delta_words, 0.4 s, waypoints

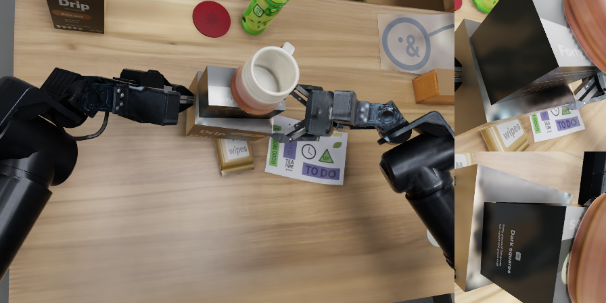R 285 646 211, -79 59 16, 5 -20 98, 74. L 113 639 219, 82 54 21, -4 41 -91, 4. Camera 762, 29 94 18, 96 -29 0

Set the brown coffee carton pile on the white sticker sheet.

R right 35 up 5 near 14 cw 1 tipleft 1 close 1 L right 51 up 7 near 11 tipaway 1 cw 2 tipright 2 close 1
